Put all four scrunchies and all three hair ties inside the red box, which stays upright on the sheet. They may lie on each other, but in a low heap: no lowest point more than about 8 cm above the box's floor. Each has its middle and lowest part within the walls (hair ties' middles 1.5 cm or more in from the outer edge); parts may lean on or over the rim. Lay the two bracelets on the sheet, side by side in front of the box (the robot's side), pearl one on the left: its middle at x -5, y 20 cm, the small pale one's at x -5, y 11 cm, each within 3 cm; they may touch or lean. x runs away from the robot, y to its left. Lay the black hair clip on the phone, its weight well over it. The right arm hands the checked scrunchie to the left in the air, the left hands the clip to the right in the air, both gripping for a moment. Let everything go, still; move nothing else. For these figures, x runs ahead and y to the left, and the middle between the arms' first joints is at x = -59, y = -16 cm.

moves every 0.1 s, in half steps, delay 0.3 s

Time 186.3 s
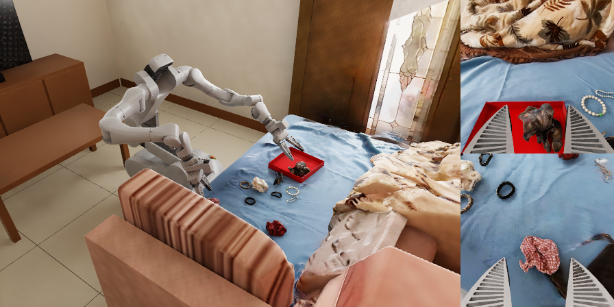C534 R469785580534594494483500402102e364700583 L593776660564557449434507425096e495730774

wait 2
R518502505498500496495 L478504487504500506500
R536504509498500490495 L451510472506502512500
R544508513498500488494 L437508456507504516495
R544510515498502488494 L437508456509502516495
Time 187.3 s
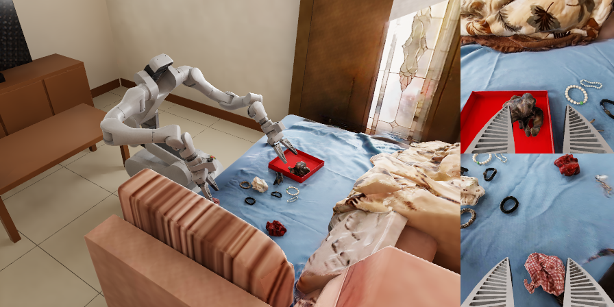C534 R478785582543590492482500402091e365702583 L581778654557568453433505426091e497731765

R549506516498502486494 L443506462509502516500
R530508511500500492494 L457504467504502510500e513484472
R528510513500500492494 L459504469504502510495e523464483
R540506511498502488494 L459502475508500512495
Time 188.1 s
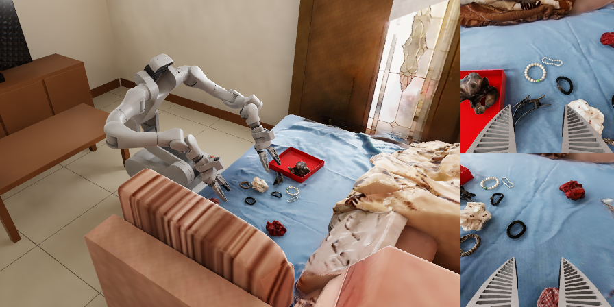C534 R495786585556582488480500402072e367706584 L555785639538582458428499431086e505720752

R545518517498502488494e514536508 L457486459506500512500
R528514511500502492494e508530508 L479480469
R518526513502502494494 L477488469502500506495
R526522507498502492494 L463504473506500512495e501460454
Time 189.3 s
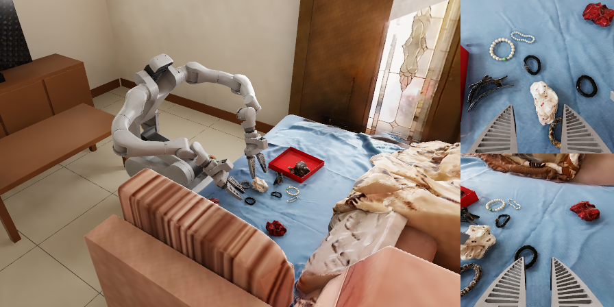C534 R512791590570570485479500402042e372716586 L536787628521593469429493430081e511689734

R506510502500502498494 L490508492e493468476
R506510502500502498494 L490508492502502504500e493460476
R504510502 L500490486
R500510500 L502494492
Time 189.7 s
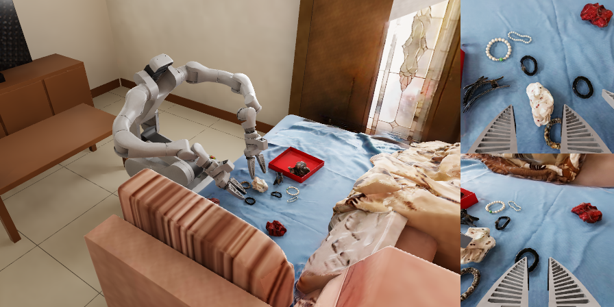C534 R515792591571568484479500402032e373718587 L535788627519594470429492430081e510686731

R498506498 L498504498e498490492
R498506498 Le498490492
R498506498 L502496494
R498506498 L498498496
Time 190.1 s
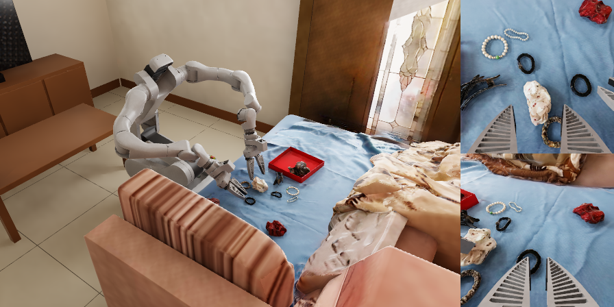C534 R516792591572567484478500402027e373719587 L534788626517594471428492431081e509681728

R498504498
hold
hold
hold
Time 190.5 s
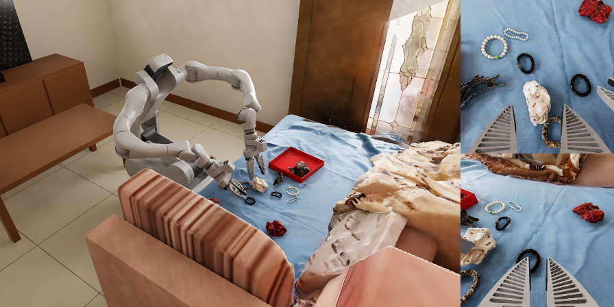C534 R516793591572568484478500402027e374719587 L534788625518594470428492431081e509680728

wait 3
R514510496
R530520493
R536528495 L502518496e493488480
R536530497 L506536490502500502500e489494470
R524526499 L513536480
R512520504 L509548482
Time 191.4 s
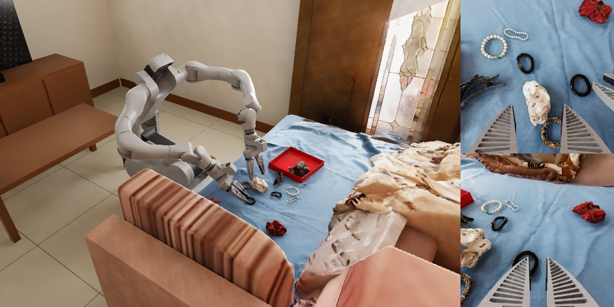C534 R519796589572568483478500403027e376721588 L533790626517594471428491431081e509680727

R504516504 L504548492
R502512502 L504536496
R502508502500498498488 L504524498
R502506502500498498488 L502518500
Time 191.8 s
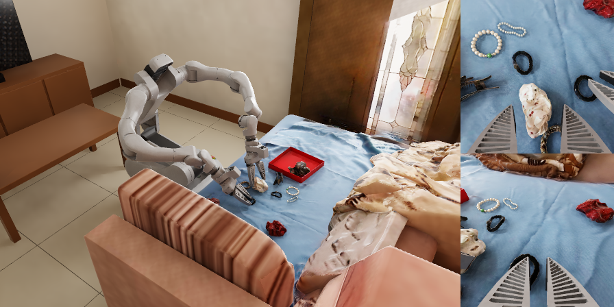C534 R523801589572568483478500403027e380723589 L535797622517594471429491430081e507682721

R500506502502500500495 L502512500500500500493
R500504502 L504510502500500500493e496494490
R498504502500500500494 L504506504502500500460e496492492
R498504502500500500493 L506492496500500500460
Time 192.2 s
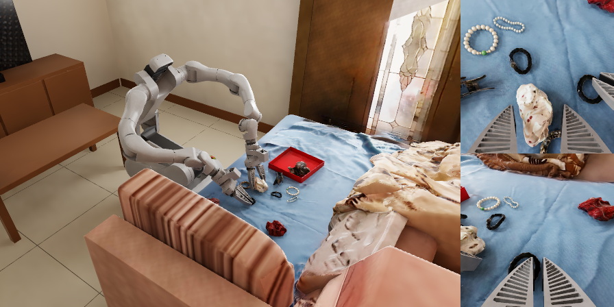C534 R523802589572567484478500402014e380724590 L535801621516594471429491431080e506684719

R498504504 L502496498500500500460
R498502504 L502500500500500500460
R498502504 L502498500500500500460
R498502504 L502498500500500500460
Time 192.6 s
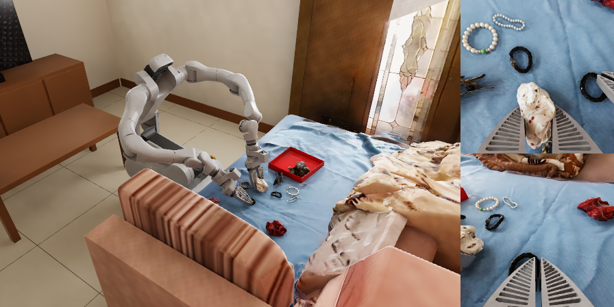C534 R523802589573567483478500402006e380724590 L535802621516594471429491431046e505683718

R494480504 L500480502
R490458504 L500460502
R490428498 L500438504
R490410496 L502428506
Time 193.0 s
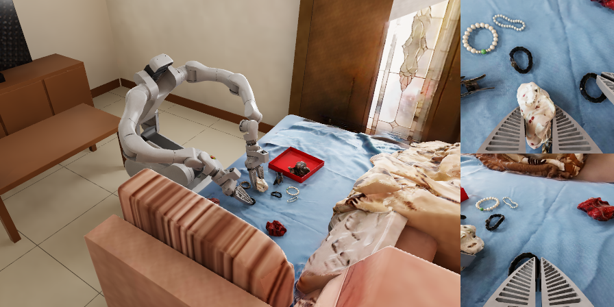C534 R523802589572567484478500402006e380724589 L535802621516594471429491431046e506683718

R492416494e488480490 L504432506
R494428494e490486494 L504442504
R488472500 L502466502
R494492500 L502486502e498482502
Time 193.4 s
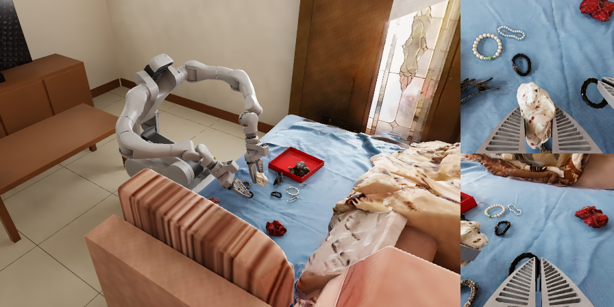C534 R521789590572567484478500402006e378719587 L535791622516594471429491431046e506677720

R502494496 L502498504e498488500
R502494496 L504496500
R502494496
R502494496
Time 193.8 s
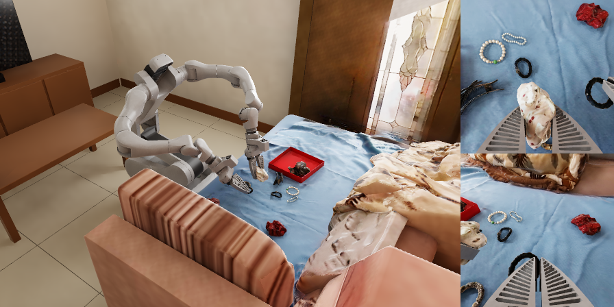C534 R519784590572567484478500402006e376718587 L535785622516595471429491431046e506674721

R502494498
R502496498
hold
hold
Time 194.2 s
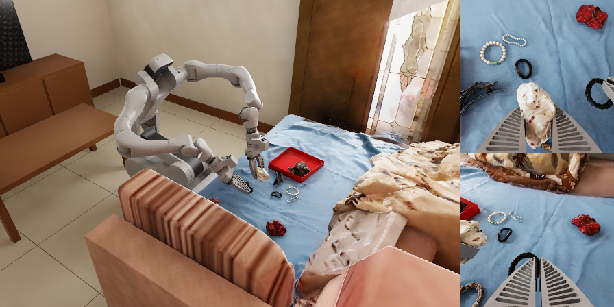C534 R519784590572567484478500402006e376718587 L535785622516594471429491431046e506673721

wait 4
R515504522500498500500 L517502519498498500507
R529506543502496500500 L533504539498494498500
R540510561502494500500 L550506556498492496500
R542514565502494500500 L552504558498492498500
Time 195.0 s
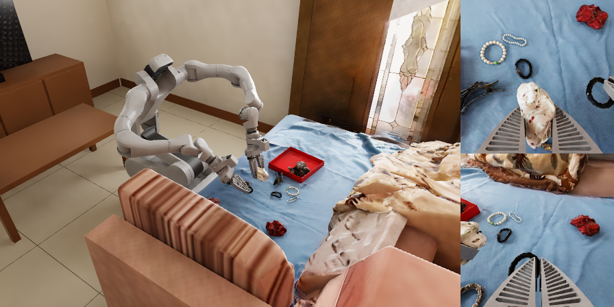C534 R520783590572567484478500402006e377718587 L535785623516594471429491431046e506673723

R540514567502494500500 L550504556498492498500
R542512565502494500500 L550504558498492498500
R544512567502492500500 L548504558498492498500
R544510565500492500500e547530528 L552504558498490496500e505494546
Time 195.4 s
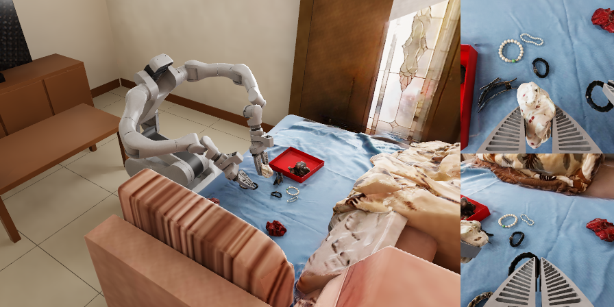C534 R527785601573567486481501402006e385721589 L543786632518594470432490427046e509673731

R542508563500494500500e547532532 L550504558498492496500
R538518569502494500500 L552498556496492496500
R538516569502492500500 L552502558498492498500
R542510567500494500500 L550506560498492498500
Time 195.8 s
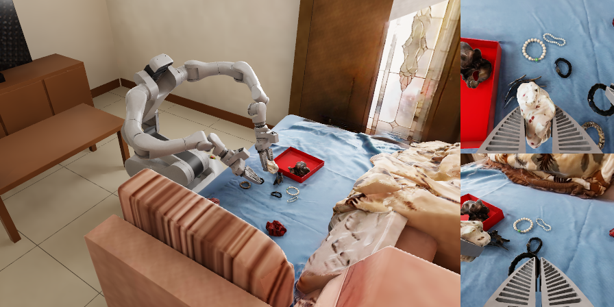C534 R536785612574567490485501401006e395725593 L552787643521593470436490424046e511673741

R544506567500494500500 L550504560498492498500
R544502565500492500500 L548506560498492498500
R544502563500492498500 L548506560498492498500
R544504567500494498500e543518545 L548506562500492498500
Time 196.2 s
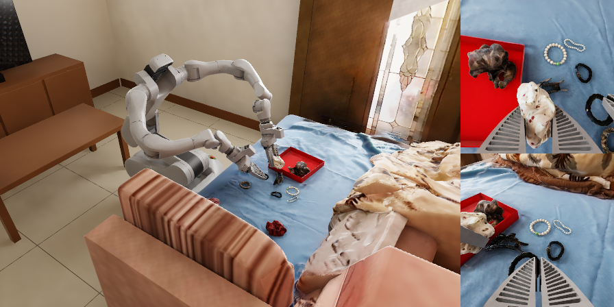C534 R544788625574567493489503401005e404728599 L562787654524592469440489421046e511673749

R542504567502494500500e544518549 L546506563500492498500e497518538
R538510569502492500500 L548506562498492498500e497520540
R540510569500492500500 L544516569500490500500
R542508569500494500500 L546512565500490500500
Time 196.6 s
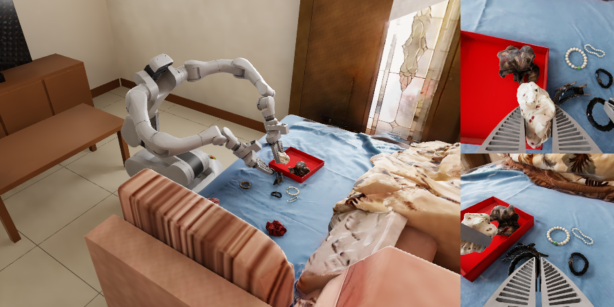C534 R553788636575566496493503400005e413730606 L571787664527591468444488418046e511674757

R544500567502494498500 L548506560498492498500
R544500567502492498500 L548508562498492498500
R546500565500494498500 L546508563498492498500
R546504565500494498500e538500563 L544510561500492498500
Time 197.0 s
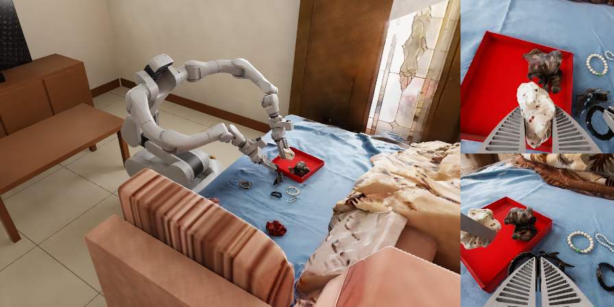C534 R561789648574567500497504400005e422731615 L580789676529590469449487415046e510676763

R546508567502494498500 L542514561500492498500
R536518565502494500500 L540516555500492500500e497518516
R534532561500494500500 L529528545e500524510
R538538555500494498500 L515548538502496502500
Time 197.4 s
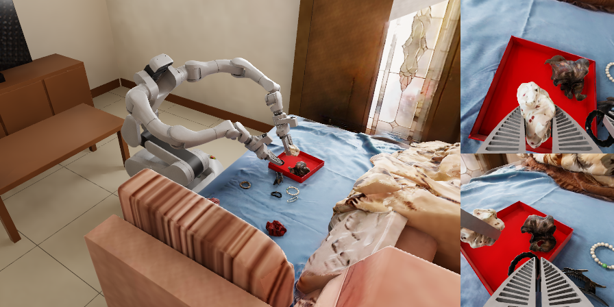C534 R570790660575566503501504400005e429730625 L589790686533589468453486413046e509677767

R529530541 L507540526
R519526527500496498500 L506532512
R513532520 L502538506
R506528512 L500534506
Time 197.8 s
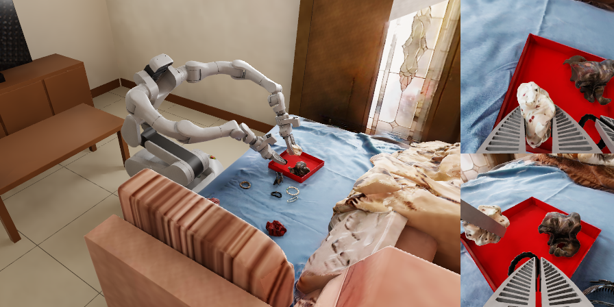C534 R576797670574567506504505400005e434730637 L594795694533589469456486411046e509681768

R502518510 L500522504
R500510506500500500519 L502512502500500498519
R500506504500500500519 L502508504500500498519
R500502504500498498512 L498502506500500500513
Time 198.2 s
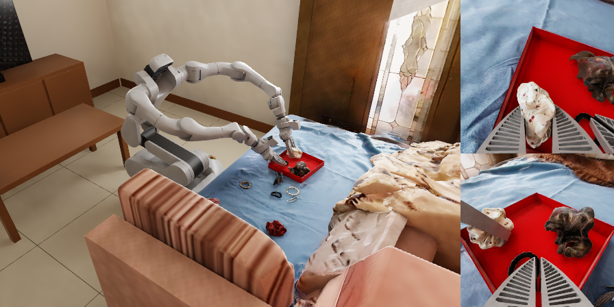C534 R578802673575566507505505400005e435730643 L594800694534589469456486411046e510683767

R498500502 L498496506
R492478502 L494474508
R486458500 L492456510
R484436501 L492432512
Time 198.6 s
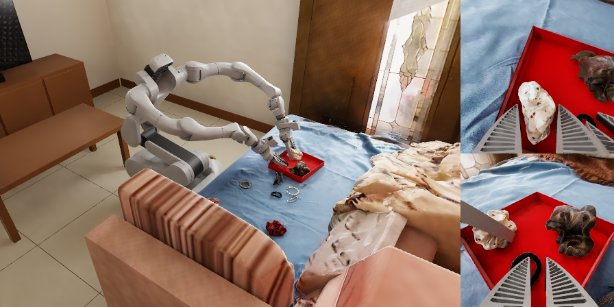C534 R578802673575566507506505400023e435730643 L595801694534589469456485411062e509683768

R488422498e499492472 L492420514
R492426498e501490484 L496424512
R492446500 L498434510
R494476502 L498462506
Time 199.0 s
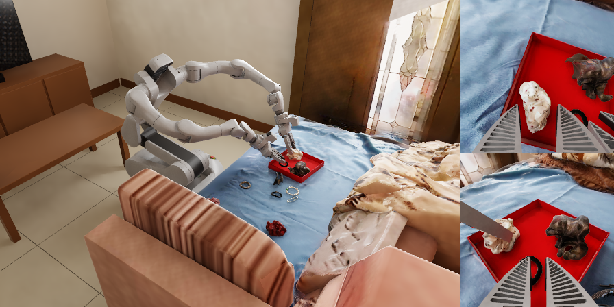C534 R576792673575566508506505400024e435729637 L592792696534589469456485411063e508680772

R500490502 L500484504
hold
hold
hold
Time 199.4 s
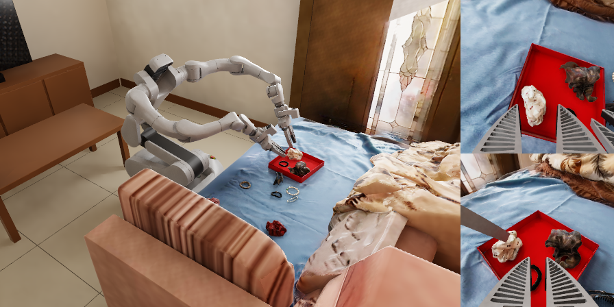C534 R576783673575566508506505400024e435727635 L592782697534589468456485411063e506676775

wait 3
R480504487 L495504474500504498496
R461506469500498502500 L488508450500508494500
R448514454500498502500 L484512430498510492495
R446514450498498500500 L482514429498510492494
R448516454498496500500 L482514433500510492495
R448514454 L482512433500510492494
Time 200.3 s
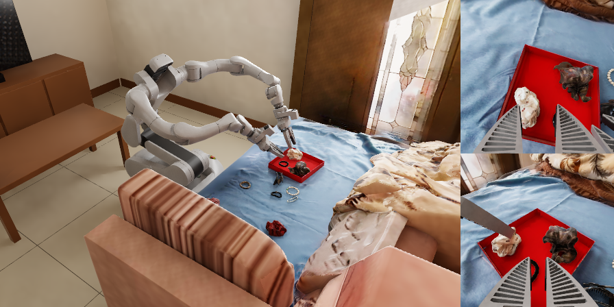C534 R571783670575566509507505400024e432729629 L590782691535588467453486413059e507676774

R446512450500498502500e449524458 L482512429498510492500
R444514452e449522462 L482512429498510492500
R442520454498496502500 L482512429498510492495e509526474
R442516452 L482510427498512492495e509528470
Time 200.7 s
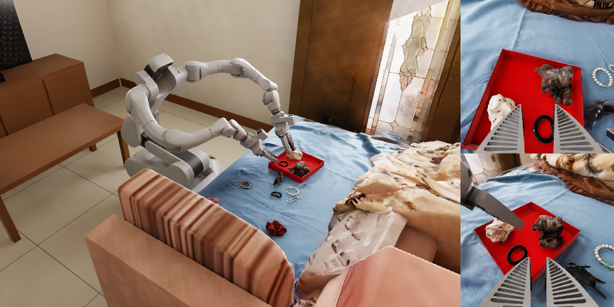C534 R561784661575565510510504401024e423733618 L587784678537585464447488416050e508678770

R446512450498496500500 L474522435500510494500
R446512452 L476518431500510494495
R446512448498498502500e441510468 L480510425498512492495
R448512450498498502500e443508472 L482510427498510492500
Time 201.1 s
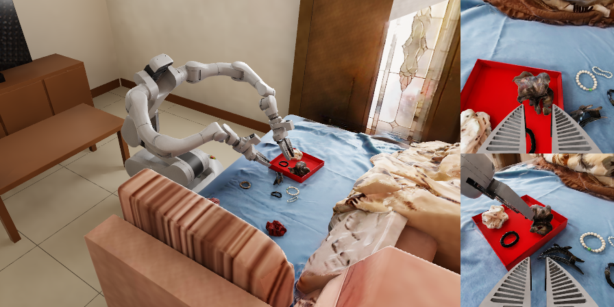C534 R550786652574566511512503401024e413735610 L584785664539583460440490420044e510682765

R442518452498496502500 L480510429498510494495
R442514450 L480512429500510494495
R448510448498498500500 L480512429500510492500e503528460
R450510450 L480512427498510492500e501530460
